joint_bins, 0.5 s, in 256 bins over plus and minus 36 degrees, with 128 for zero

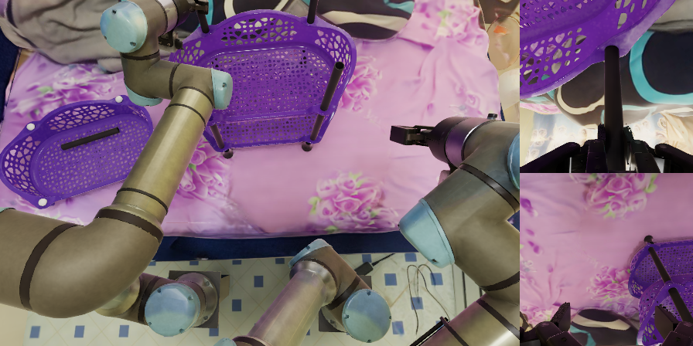R joints 44 -127 110 -96 -70 -40, 373 -294 457, 50 -2 -87, 3 100 -1, 88. L joints 78 -78 97 -166 -93 2, 748 194 416, 81 -22 -55, 26 97 0, 20. Camera 121 1 1034, 27 3 -96, 2 -100 -3

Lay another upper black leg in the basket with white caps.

128 128 128 128 128 128 255 128 124 116 144 128 128 0
